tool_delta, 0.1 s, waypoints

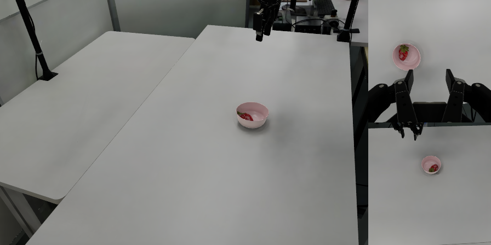R 242 436 995, -5 100 1, 62 2 78, 56. Camera 727, -4 62 78, 100 6 0

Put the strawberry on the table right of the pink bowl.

R476420603498499518501
